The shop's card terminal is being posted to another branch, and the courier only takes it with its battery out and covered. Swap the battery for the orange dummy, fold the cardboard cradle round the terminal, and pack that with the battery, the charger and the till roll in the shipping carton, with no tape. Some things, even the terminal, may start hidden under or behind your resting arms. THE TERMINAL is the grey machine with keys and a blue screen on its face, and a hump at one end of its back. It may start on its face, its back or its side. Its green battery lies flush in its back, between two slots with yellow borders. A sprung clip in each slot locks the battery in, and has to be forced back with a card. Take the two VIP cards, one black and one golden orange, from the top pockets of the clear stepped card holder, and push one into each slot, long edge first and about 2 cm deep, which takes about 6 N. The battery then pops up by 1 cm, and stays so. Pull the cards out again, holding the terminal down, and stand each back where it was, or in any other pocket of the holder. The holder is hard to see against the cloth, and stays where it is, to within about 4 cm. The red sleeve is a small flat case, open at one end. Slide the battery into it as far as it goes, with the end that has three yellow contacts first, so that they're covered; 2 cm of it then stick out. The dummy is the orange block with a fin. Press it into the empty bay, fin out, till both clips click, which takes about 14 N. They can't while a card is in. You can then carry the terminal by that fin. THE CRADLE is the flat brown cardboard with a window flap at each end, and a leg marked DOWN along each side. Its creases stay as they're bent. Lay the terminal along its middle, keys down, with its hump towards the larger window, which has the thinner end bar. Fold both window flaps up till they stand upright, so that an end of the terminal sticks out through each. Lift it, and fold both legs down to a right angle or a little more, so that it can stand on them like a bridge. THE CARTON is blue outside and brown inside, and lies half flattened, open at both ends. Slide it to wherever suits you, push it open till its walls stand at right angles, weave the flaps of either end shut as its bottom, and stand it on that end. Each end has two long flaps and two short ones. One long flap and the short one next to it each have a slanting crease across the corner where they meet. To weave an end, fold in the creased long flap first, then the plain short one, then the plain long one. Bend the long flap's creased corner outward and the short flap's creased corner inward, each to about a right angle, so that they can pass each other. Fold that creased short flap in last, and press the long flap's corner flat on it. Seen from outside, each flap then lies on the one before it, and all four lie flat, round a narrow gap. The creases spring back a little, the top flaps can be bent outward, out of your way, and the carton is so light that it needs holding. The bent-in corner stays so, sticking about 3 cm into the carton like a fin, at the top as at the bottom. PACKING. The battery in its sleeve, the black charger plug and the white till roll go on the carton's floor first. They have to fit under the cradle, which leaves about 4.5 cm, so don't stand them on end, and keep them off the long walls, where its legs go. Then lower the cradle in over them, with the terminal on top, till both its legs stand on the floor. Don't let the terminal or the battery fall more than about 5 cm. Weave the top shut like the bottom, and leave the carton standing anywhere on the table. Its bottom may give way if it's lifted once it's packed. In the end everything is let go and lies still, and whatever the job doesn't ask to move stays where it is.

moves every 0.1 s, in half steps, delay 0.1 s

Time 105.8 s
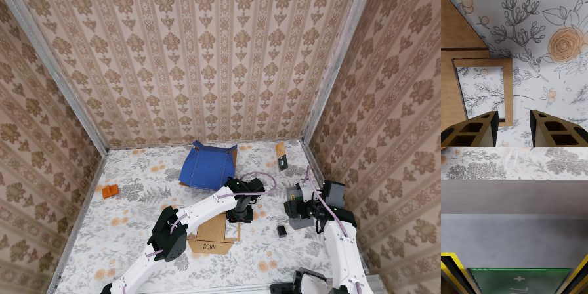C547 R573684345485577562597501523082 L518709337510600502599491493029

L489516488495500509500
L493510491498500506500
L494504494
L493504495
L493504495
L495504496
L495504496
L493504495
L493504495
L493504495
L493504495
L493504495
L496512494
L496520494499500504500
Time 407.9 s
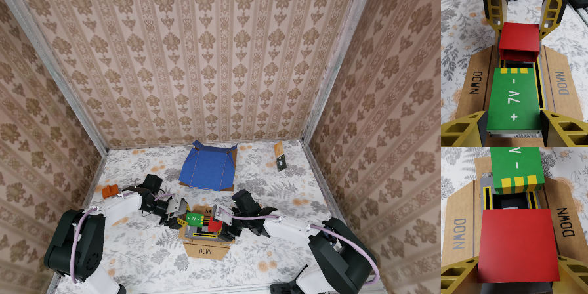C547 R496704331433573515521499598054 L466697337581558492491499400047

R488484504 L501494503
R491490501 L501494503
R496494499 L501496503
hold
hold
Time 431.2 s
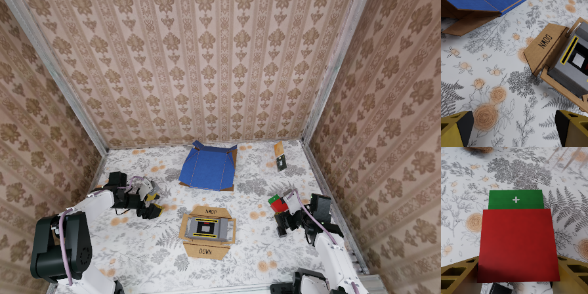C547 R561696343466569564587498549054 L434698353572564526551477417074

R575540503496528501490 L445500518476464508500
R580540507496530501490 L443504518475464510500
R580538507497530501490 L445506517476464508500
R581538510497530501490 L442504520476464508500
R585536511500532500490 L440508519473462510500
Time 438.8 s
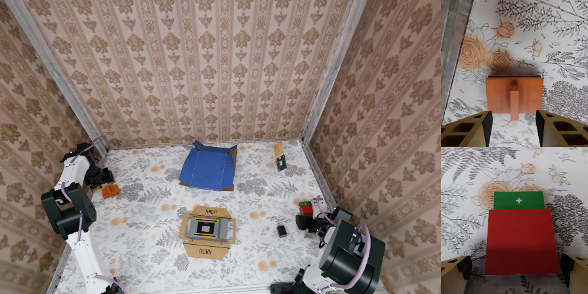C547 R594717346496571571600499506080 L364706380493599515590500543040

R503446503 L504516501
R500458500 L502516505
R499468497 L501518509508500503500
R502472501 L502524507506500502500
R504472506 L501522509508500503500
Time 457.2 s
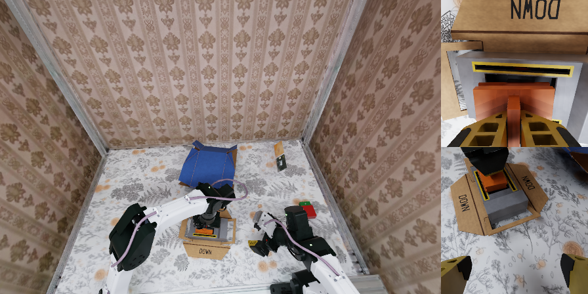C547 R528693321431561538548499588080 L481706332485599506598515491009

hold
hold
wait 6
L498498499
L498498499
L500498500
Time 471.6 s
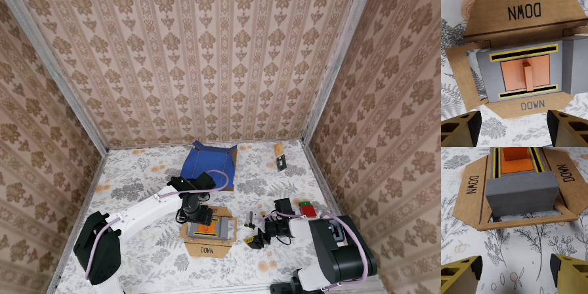C547 R522713328416553509515507599061 L475694332510599507597492476060

R493484514512490513500 L495476521528544468500
R495484509507494511500 L498474525532546465500
R497486508505498510500 L501474526534546463500
R497488508502498507500 L503476527534548463500
R500490506502498507500 L503478527534548463500
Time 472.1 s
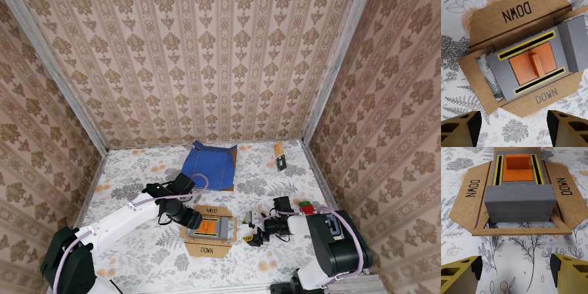C547 R521712329414550508510501600061 L468692332527596512586482453060

R501490504500498506500 L503482527534548463500
R499490504500500506500 L504484525537550462500
R499490504498500506500 L504484525537550462500
R499490504498500506500 L505484523539550461500
R499490504498500506500 L505486523539550461500
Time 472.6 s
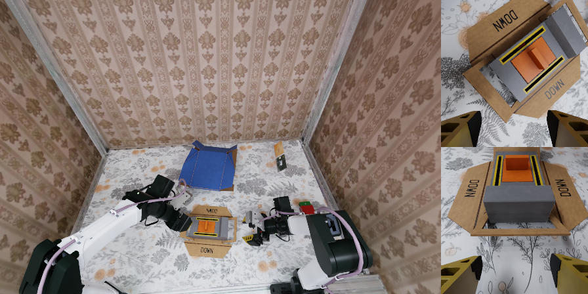C547 R521712329414550508509500600061 L462693333546588514568475432060

R499490504498500506500 L503488520539552461500
R499490504498500506500 L503490520539552461500
R499490504498500506500 L502494518539552461500
R499490504498500506500 L501506515539552461500
R499490504498500506500 L498516512537552462500
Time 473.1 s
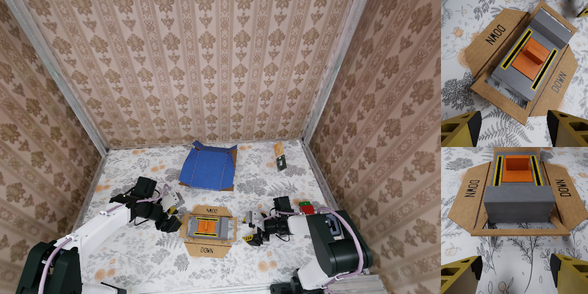C547 R521712329414550508509500600061 L457694335565575512544476414060

R501492504 L497526509534552463500
R501496503 L495528509534552463500
L494534506534552463500
L492532504534548465500
L499516504528538470500
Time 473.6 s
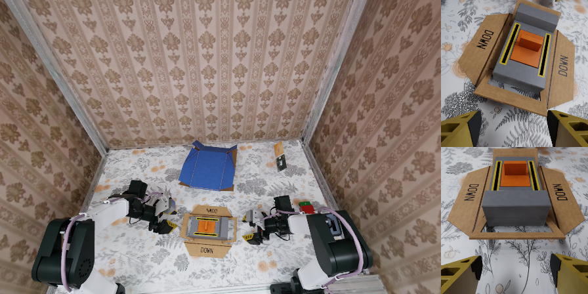C547 R520711330413548508509499600061 L452703337579562503516484403060

L503506503525530473500
L506504502519524477500
L504510501512520479500
R499502497 L503512499507516481500
L503506499504512482500
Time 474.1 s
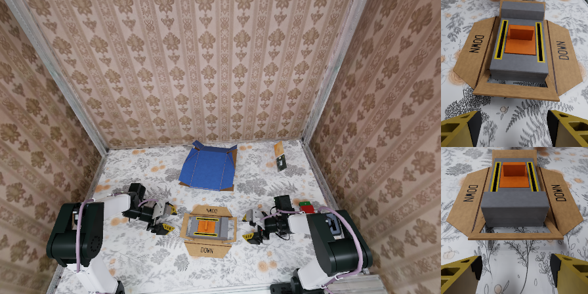C547 R520710331412547509509499600061 L450708337584554496498497400060

L503504497501510485500
L505504498500506487500
L505508498498506487500
L503508497496504488500
L505506498493502489500
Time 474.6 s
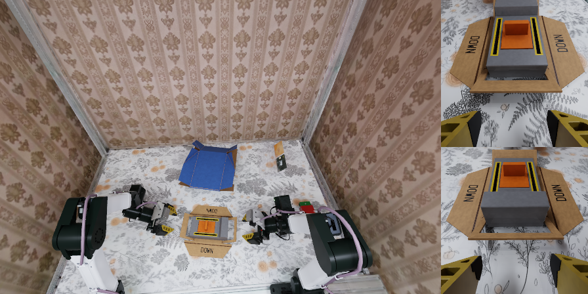C547 R520710331412547508509499600061 L450710337586551494492502400060

L505498498493500489500
L507494498493500489500
L507494498493500491500
L507494498491498490500
L507496498491498490500
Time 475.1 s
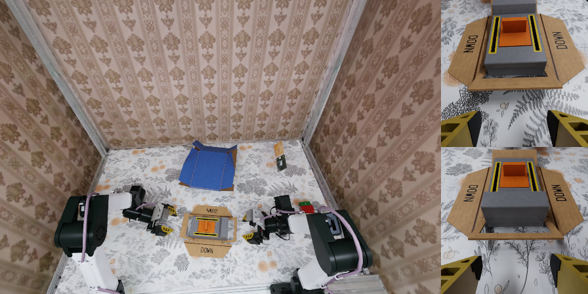C547 R520710331412547508509499600061 L449711337586550493490503401060

L507496498491498490500
L507496498490498492500
L507496498490498492500
L507496498490498492500
L507496498490498492500
L507496498490498492500
L505496498490498492500
L505498498494498494500
L503498497
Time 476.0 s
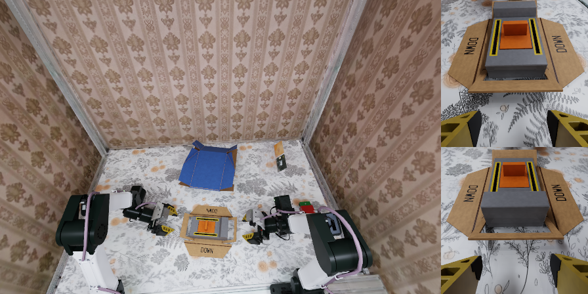C547 R520710331412547508510500600061 L450711337587548492491501400060

hold
hold
hold
R498506499 L503504497
R494510500 L508510496
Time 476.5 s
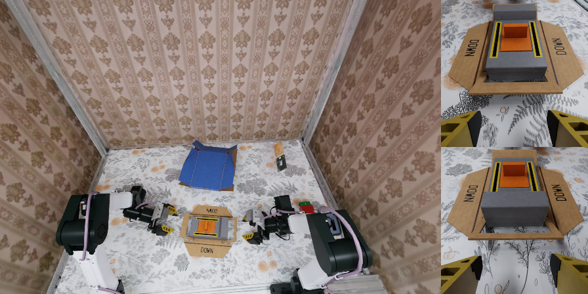C547 R520710331412547508510500600061 L450710337588547492491501400060

R491516501 L510516497
R487516502 L514520496
R487518502 L514526496
R487518502506500500500 L517526495
R491516501506500500500 L515522499
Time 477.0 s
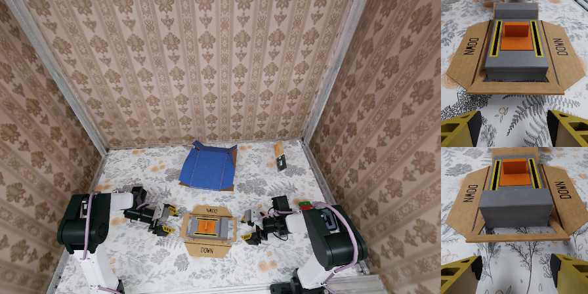C547 R519713330412547507509503599061 L451712337588546492492499400060

R491516501507500498500 L515522499
R490516503507500498500 L515522499
R492514499507500498500 L513520498
R494516500507502498500 L513520498
R493516502508502496500 L513520498
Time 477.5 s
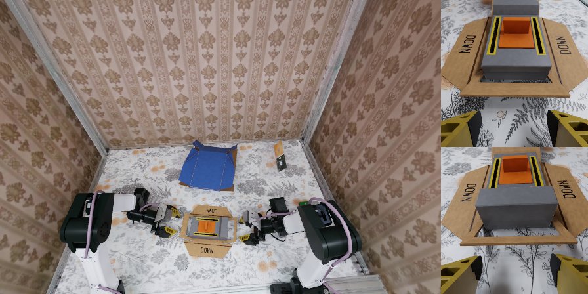C547 R517715331411546506509504600061 L453714337588547492492498400060

R493514502508502496500 L511518498
R497512503508502496500 L510514497
R501510503506502496500 L509510499
R501510503506502496500 L507510498
R502510501506502496500 L508510496
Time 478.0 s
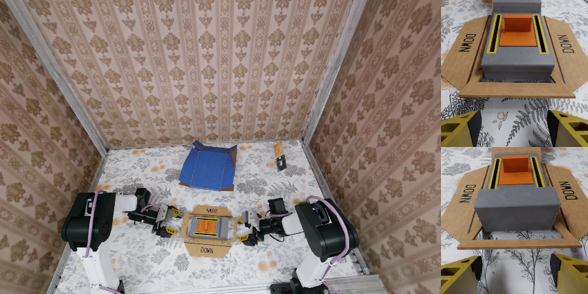C547 R516716331411545506509503600061 L453715337588547493492499400060

R502510501506502494500 L508510496
R502510501506502494500 L508510496
R502510501506502494500 L508510496
R502510501506502496500 L506510496
R502510501506502496500 L506510496
R502508501506502496500 L506508496
R502510501506502496500 L505506498
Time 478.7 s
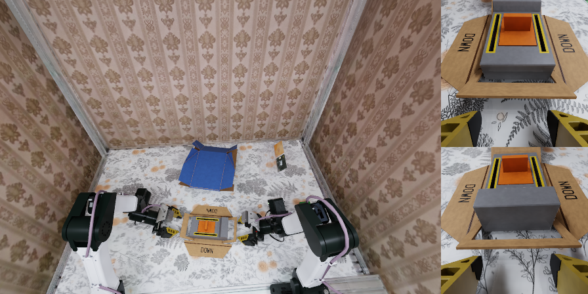C547 R516716331411545506509503600061 L454716337588547493492499400060

R502508501506502496500 L505506498
R502508501506502494500 L505504498
R503510499506502494500 L505504498
R503508499506502496500 L503504497
R503508499506502496500 L503504497
R503508499506502496500 L503504497
R503508499506502496500 L503504497
R503508499506502494500 L503504497
R502508501506502496500 L504504499
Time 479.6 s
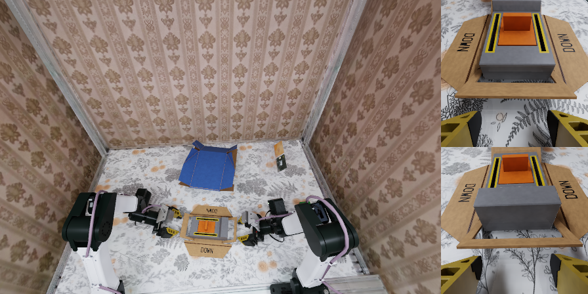C547 R516716330411546507509503600061 L454716337588547493492499400060

R501504504506500496500
R501502504
R501502504
R501502504
R501502504
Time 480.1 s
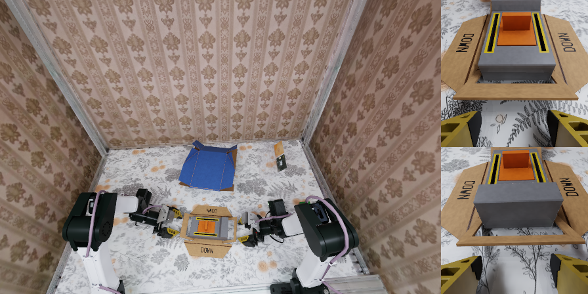C547 R516717330412546507509502600061 L454717337588547493492500400060

hold
hold
hold
hold
R495500502 L503500499
R490500503 L507502498
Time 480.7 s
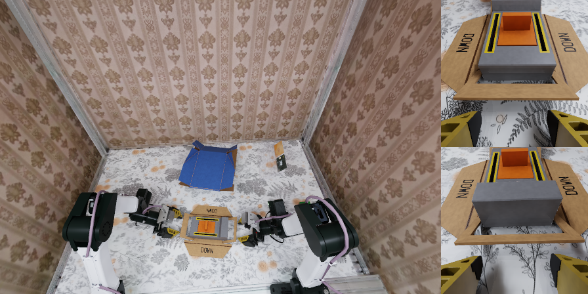C547 R516717330412547508510502599061 L454717337588547493492500400060

R486498504 L511502498
R487498506 L513500500
R487498508 L514496503
R487498508 L513494505
R487498506 L513492505
